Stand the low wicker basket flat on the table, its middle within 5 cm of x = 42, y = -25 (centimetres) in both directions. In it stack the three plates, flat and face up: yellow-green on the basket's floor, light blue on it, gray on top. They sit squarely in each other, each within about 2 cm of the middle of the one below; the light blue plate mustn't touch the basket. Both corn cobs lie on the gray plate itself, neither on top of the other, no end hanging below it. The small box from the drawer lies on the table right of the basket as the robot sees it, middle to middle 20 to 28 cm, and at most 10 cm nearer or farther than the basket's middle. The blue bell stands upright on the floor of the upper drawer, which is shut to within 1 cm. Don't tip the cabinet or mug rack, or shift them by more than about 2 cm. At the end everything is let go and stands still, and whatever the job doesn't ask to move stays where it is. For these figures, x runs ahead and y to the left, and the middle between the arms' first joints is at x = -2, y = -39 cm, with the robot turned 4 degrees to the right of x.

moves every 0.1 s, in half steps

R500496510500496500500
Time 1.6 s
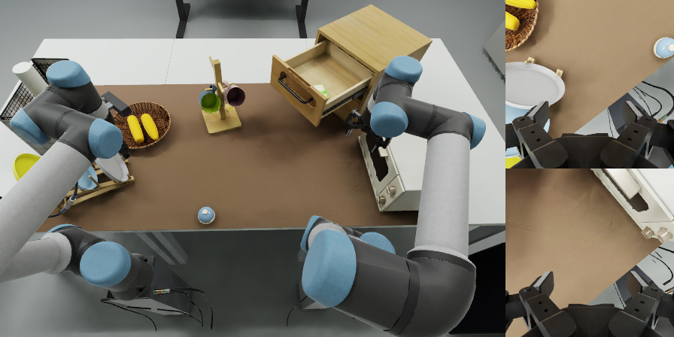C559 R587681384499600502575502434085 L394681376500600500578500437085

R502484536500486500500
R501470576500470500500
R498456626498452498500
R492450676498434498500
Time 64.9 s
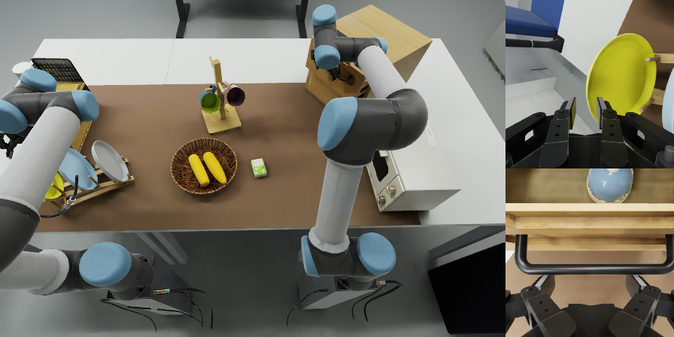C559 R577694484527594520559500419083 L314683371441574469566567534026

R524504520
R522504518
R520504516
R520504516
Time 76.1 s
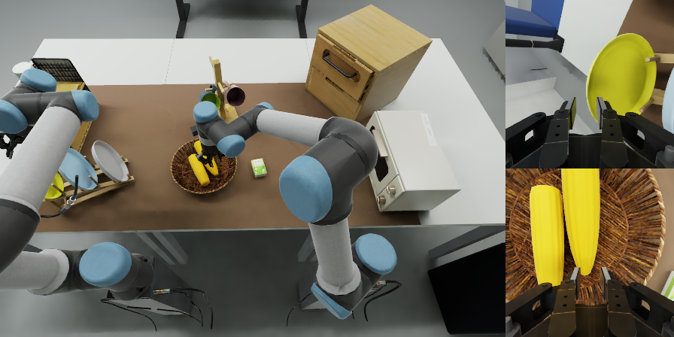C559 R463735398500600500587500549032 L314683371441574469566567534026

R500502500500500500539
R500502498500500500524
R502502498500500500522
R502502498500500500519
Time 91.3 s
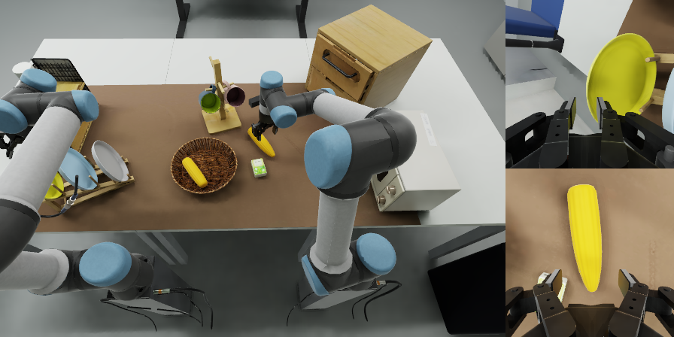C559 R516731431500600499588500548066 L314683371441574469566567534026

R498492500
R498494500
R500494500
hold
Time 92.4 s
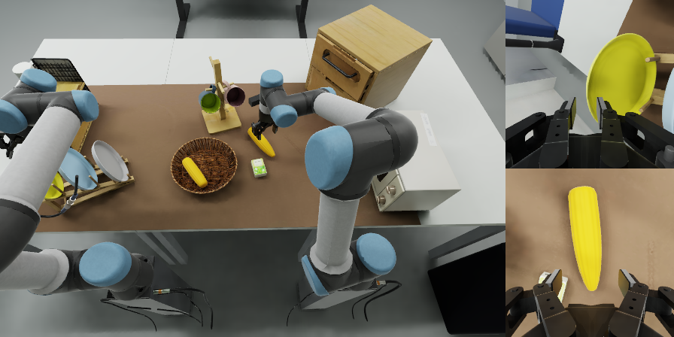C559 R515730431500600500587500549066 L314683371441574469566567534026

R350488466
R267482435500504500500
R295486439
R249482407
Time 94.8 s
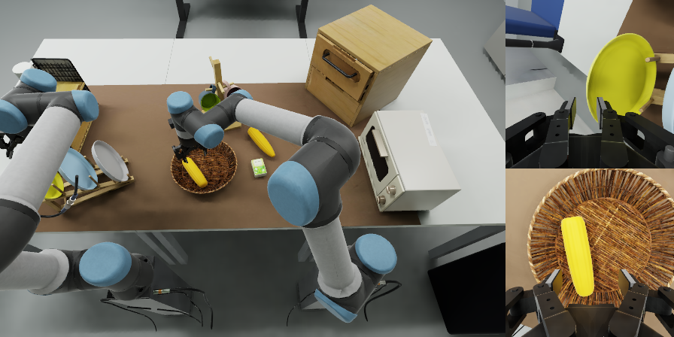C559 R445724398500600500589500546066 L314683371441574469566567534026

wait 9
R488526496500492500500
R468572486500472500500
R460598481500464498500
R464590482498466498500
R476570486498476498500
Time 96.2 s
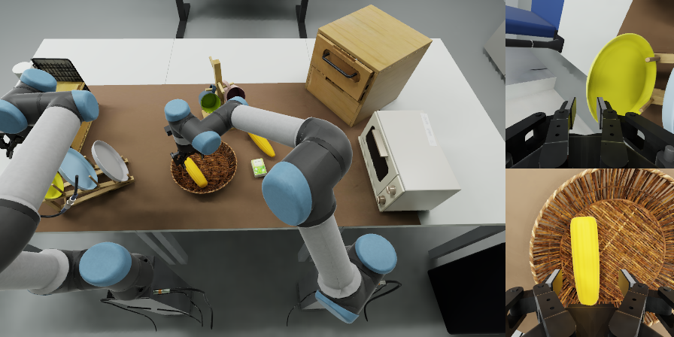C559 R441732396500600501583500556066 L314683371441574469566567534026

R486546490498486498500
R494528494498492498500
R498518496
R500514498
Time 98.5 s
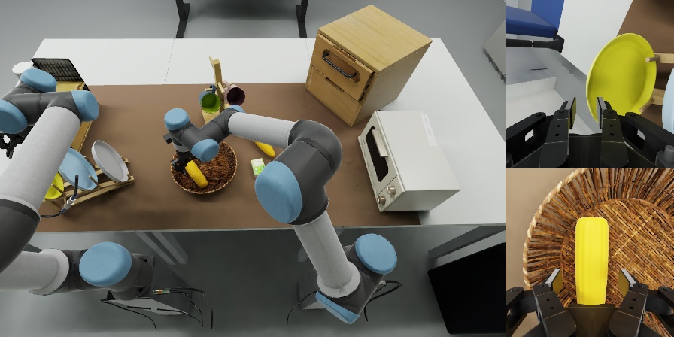C559 R439740396500600500580500560066 L314683371441574469566567534026

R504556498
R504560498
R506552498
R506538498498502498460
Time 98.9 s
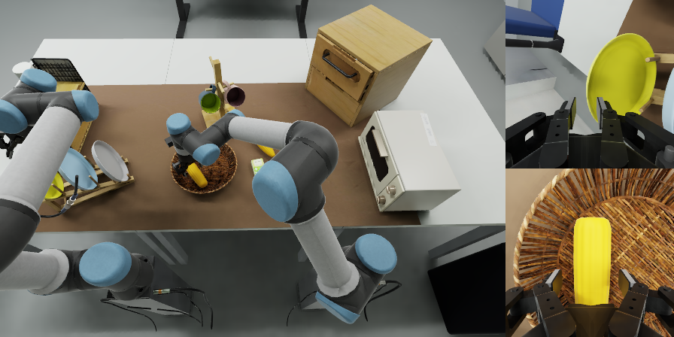C559 R439746396499600501580500560066 L314683371441574469566567534026

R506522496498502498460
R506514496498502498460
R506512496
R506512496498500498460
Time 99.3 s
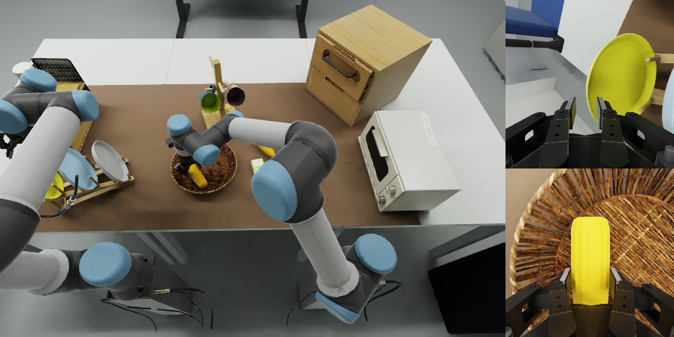C559 R439747396499600501580500560043 L314683371441574469566567534026

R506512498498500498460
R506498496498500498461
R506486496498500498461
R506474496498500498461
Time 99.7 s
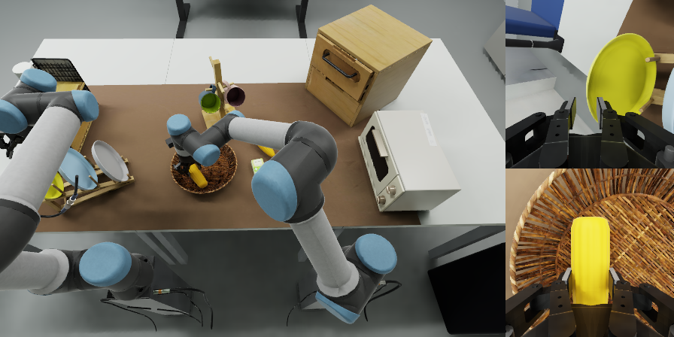C559 R440746396500600500580500560039 L314683371441574469566567534026

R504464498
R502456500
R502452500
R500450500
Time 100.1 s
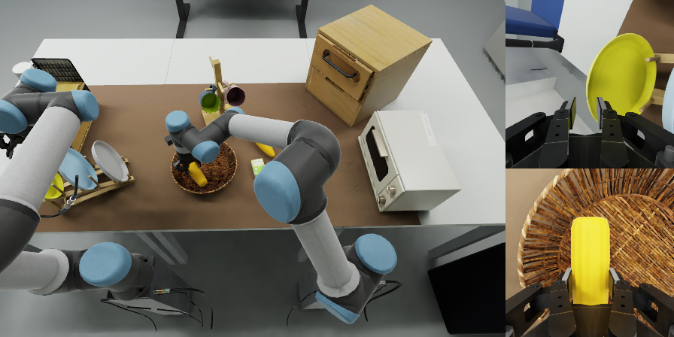C559 R440742395500600500580500560039 L314683371441574469566567534026

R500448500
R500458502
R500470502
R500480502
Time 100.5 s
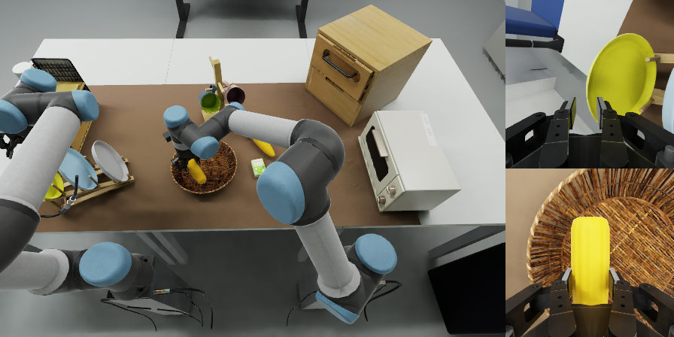C559 R440737395500600500580500560039 L314683371441574469566567534026

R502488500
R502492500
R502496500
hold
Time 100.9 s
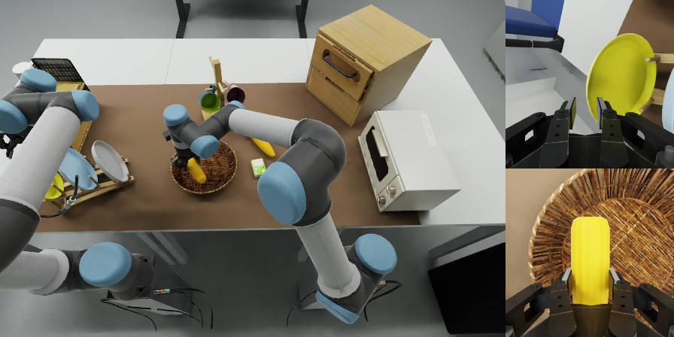C559 R440736395500600500580500560039 L314683371441574469566567534026

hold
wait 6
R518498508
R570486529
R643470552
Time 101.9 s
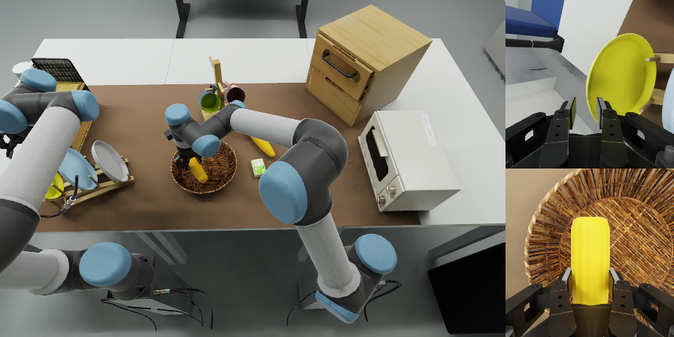C559 R443735397500600500580500560039 L314683371441574469566567534026

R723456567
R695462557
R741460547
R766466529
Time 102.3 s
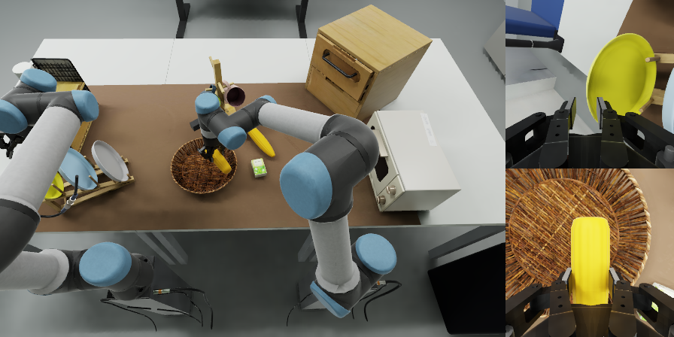C559 R468730404500600500580500560039 L314683371441574469566567534026

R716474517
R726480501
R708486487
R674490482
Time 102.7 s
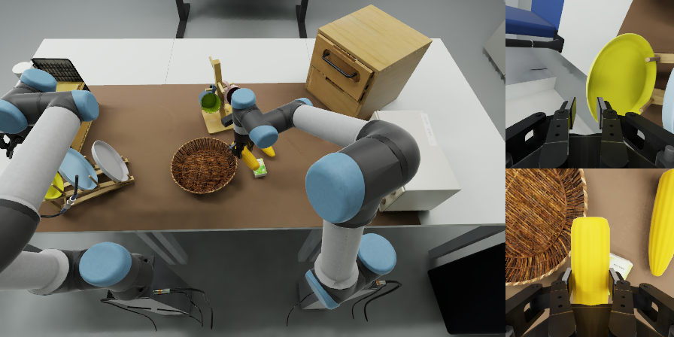C559 R492728405500600500580500560039 L314683371441574469566567534026

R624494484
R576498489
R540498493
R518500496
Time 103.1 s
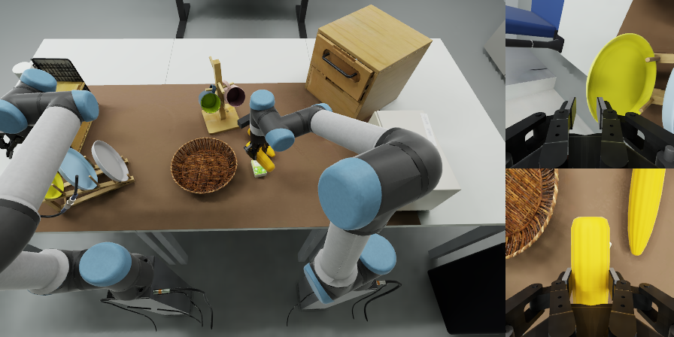C559 R507727404500600500580500560039 L314683371441574469566567534026

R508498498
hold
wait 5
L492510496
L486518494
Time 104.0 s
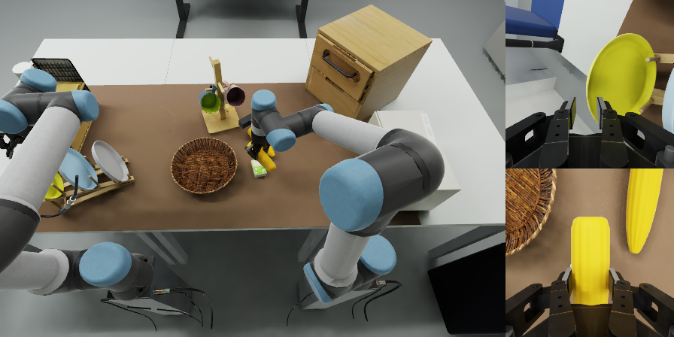C559 R508727403500600500580500560039 L314683371441574469566567534026

L480528490
L474534488
L474536488
L472538486500500498500
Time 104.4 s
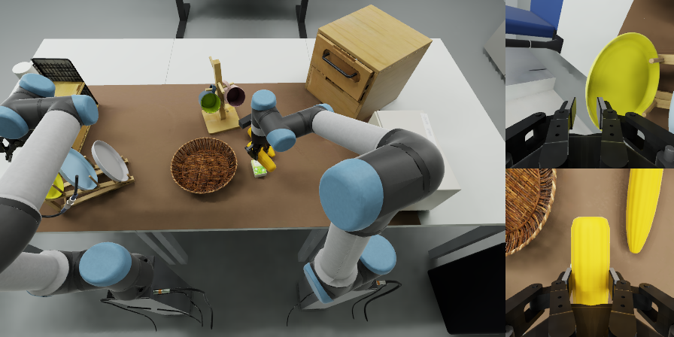C559 R508727403500600500580500560039 L311686370441574469566567535026

L472538486
L470540486
L470540484
L472538486
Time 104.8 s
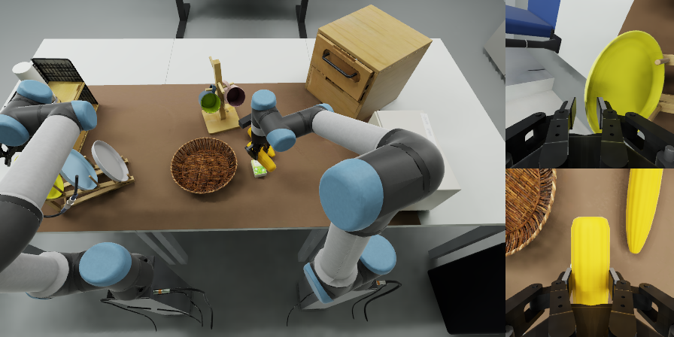C559 R508727403500600500580500560039 L308690368441575470566566535026

L482526490500500498475
L492512494500500498475
L496506498500500500475
hold
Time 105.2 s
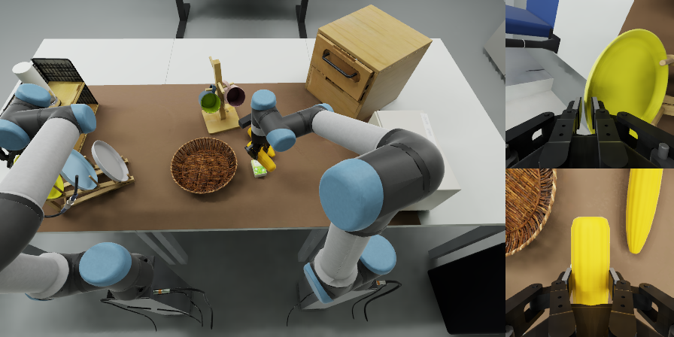C559 R508727403500600500580500560039 L306692368441575470567566535009

L500502500500500500487
L500500498
L498490496
L494478496
L490466494
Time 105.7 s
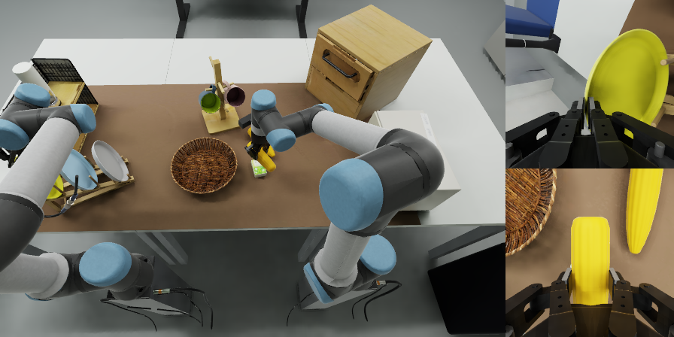C559 R508727403500600500580500560039 L306692367441575470567566535005

L488458494
L486452494
L486450492
L488458494
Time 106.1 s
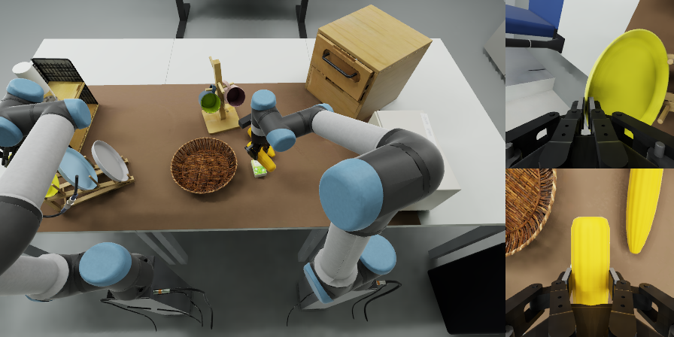C559 R508727403500600500580500560039 L305687367441575470567566534005

L488456494
L486456494
L486452494
L484450492
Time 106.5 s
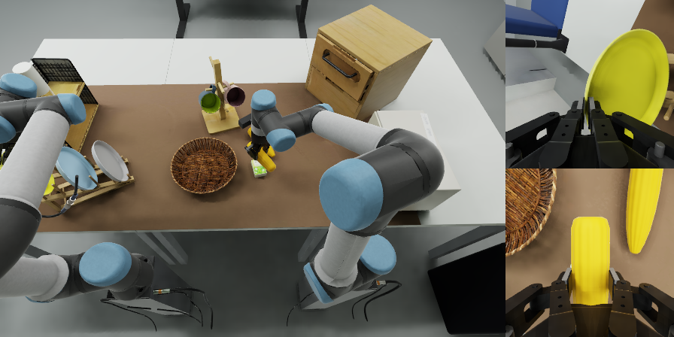C559 R508727403500600500580500560039 L304682366442575470567566534005

L484450492
L484448492
L488456494
L486458496504504488496
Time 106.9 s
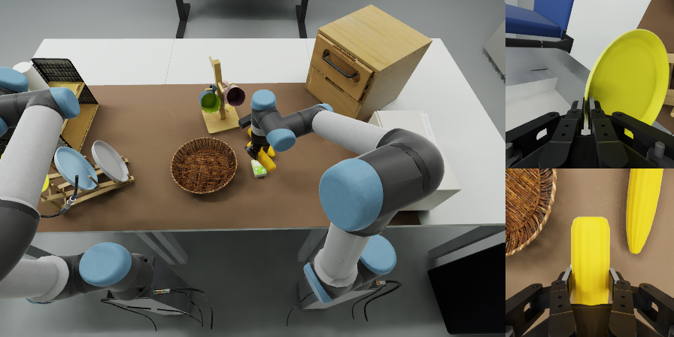C559 R508727403500600500580500560039 L302677365442575470567566534005

L486458500506506478496
L488462502508508472496
L486460504510510466496
L486458506513512460496
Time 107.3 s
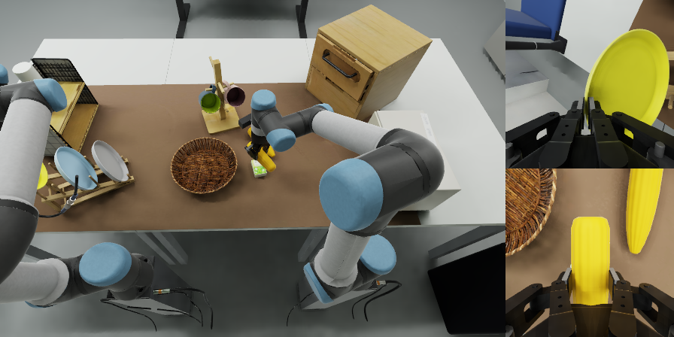C559 R508727403500600500580500560039 L301672365449582473574557534005

L488462508512510464496
L486460508513512460496
L486458508515512460496
L486462508512512462496
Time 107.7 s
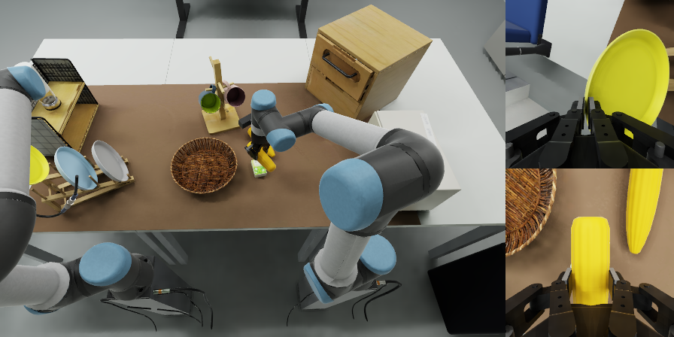C559 R508727403500600500580500560039 L299668366462590480584543533005

L486460508513512460496
L486460508513512458496
L488464508512510462496
L488462508513512460496
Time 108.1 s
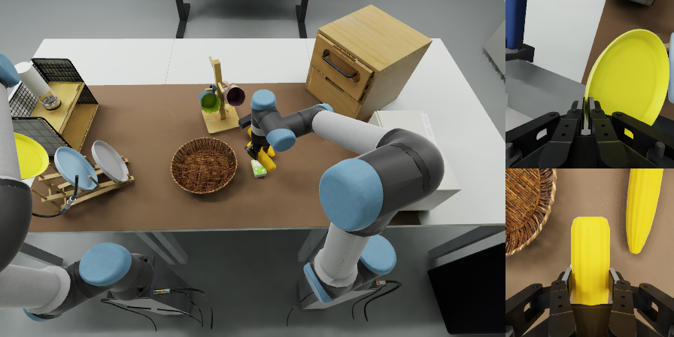C559 R508727403500600500580500560039 L298663367477596486592526530005

L486460508515512458496
L488462506512512462496
L486460506513512460496
L486458506513512460496
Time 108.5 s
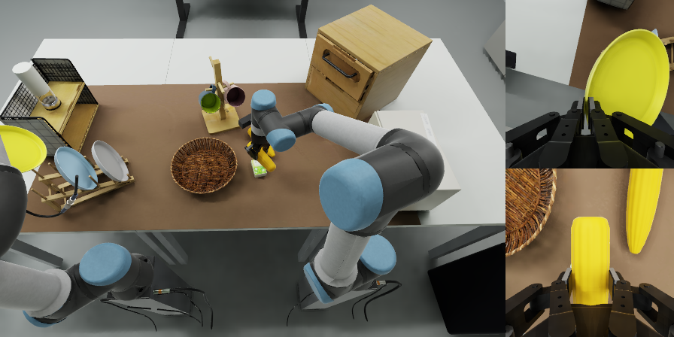C559 R508727403500600500580500560039 L296659367493599491596509526005

L488462506512510462496
L490472506508508472496
L494482504506504482496
L496490502504502490496
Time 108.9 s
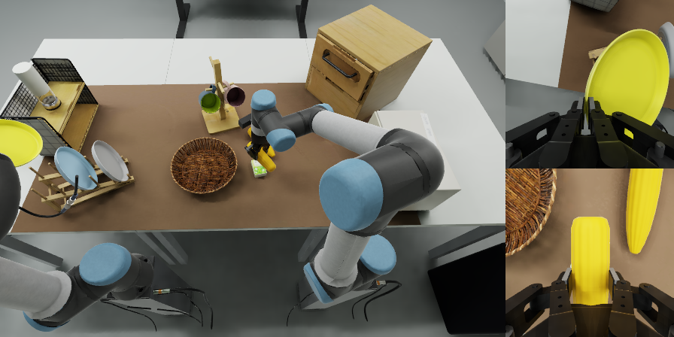C559 R508727403500600500580500560039 L295655368505600495597496523005

L498496502
hold
hold
hold
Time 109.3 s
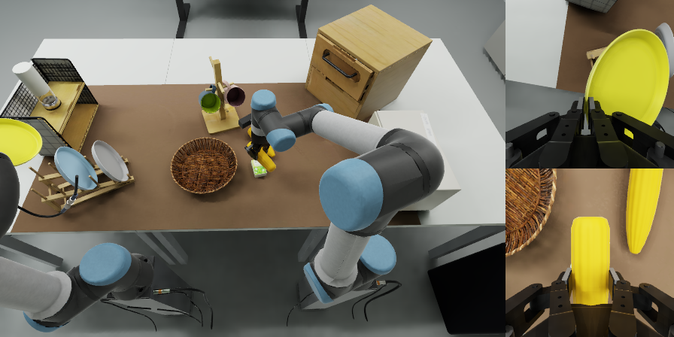C559 R508727403500600500580500560039 L295655368506600496597495523005

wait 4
L504506508
L518522536502502500496
L543548579506502498496
L576582627508502498496
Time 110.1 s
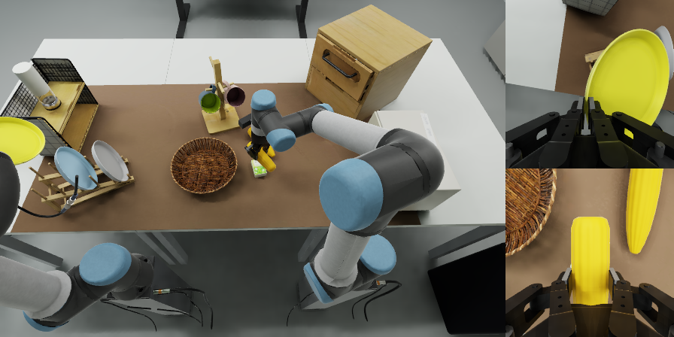C559 R508727403500600500580500560039 L297657372507600497597494522005

L620616672512502494496
L606600645510502496496
L646622666512504492496
L692644677514504490496
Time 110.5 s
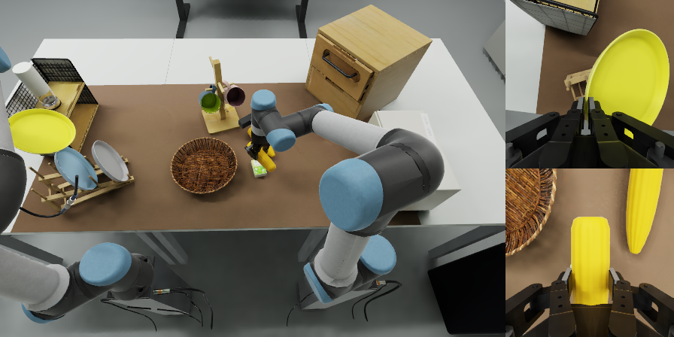C559 R508727403500600500580500560039 L310669391509600502597491521005

L664620642510504490496
L714644649512504486496
L665608604508504490496
L719632607510506486496
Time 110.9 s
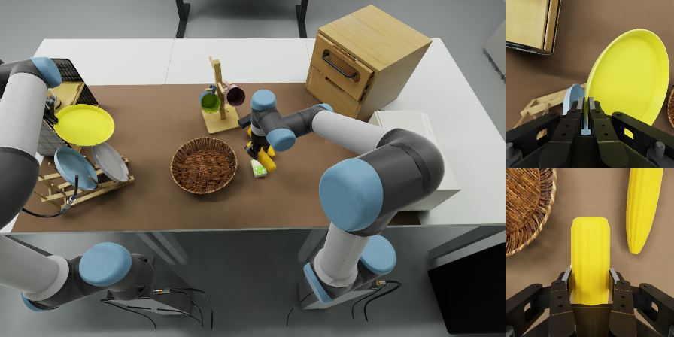C559 R508727403500600500580500560039 L332684409513599507597486519005

L671602576506504488496
L729628573508506484496
L679598550504504486496
L734622539504506482496
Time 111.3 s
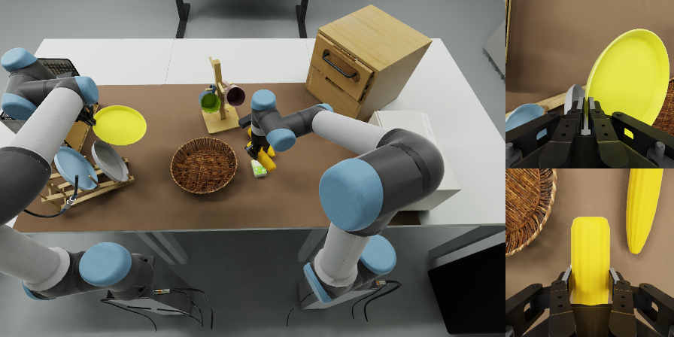C559 R508727403500600500580500560039 L355698418519598510597480517005

L682594522502504486496
L732614505502506482496
L764628479500508478496
L718604475500508482496
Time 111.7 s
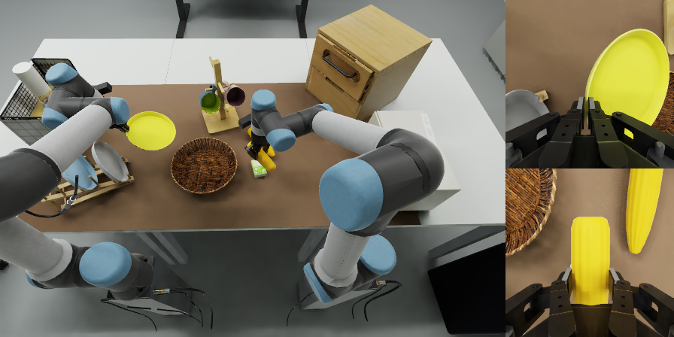C559 R508727403500600500580500560039 L382711420526596511595473514005

L737610449498508478496
L733606423496510478496
L683582432496508482496
L677580416494508482496
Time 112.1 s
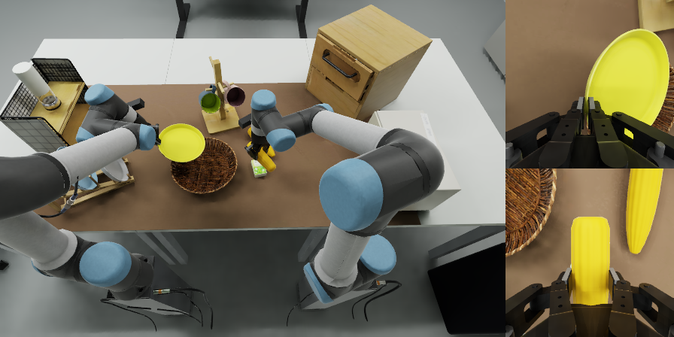C559 R508727403500600500580500560039 L408723414535593509593465511005

L657572410492508484496
L639564410492508486496
L609550423492506488496
L573534443494504492496
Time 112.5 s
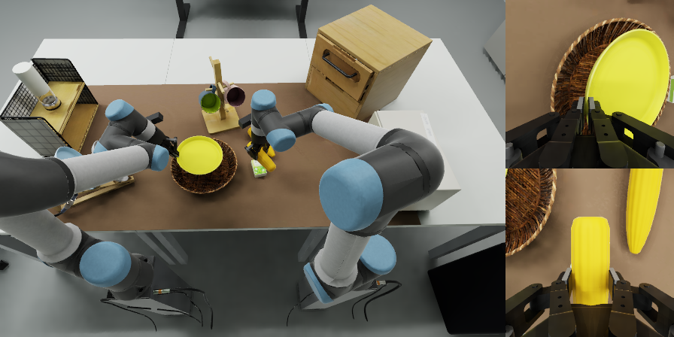C559 R508727403500600500580500560039 L425730404540591506591459509005

L542520465496502496496
L522512478
L512506488
L506504492
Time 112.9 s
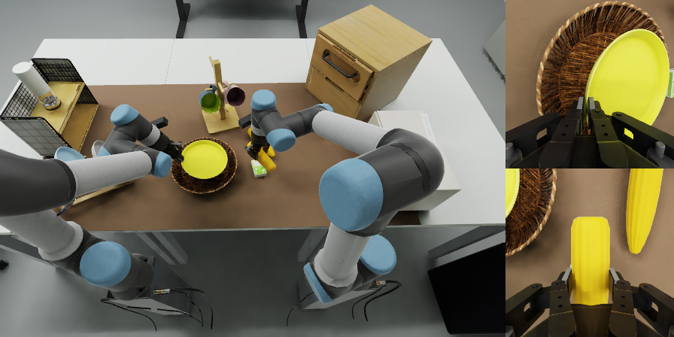C559 R508727403500600500580500560039 L428732401542591504590458509005

L504504494
L502502494
L502502496
hold
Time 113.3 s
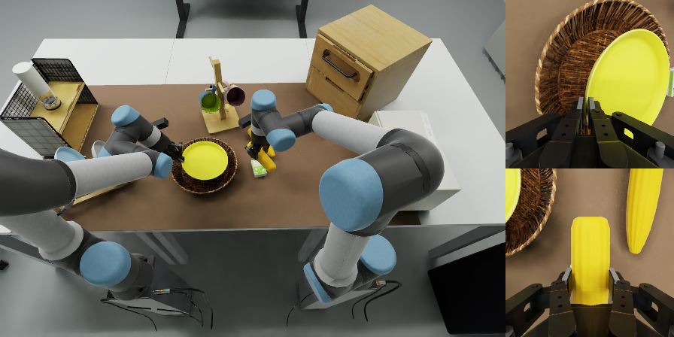C559 R508727403500600500580500560039 L429732401542591504590458509005

hold
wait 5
L498510502
L498522502
L498534502
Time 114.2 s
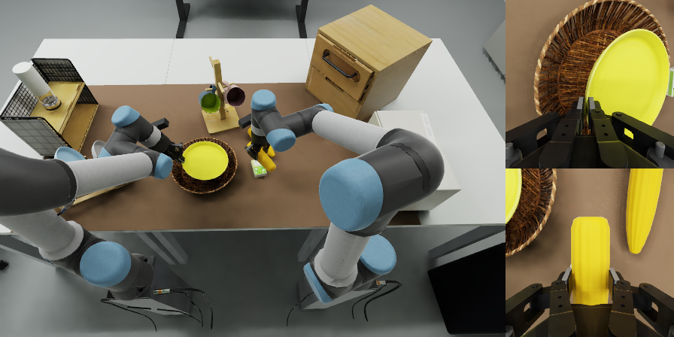C559 R508727403500600500580500560039 L429733401542591504590458509005

L498544502
L496550500
L496554500
L496554500498498498496
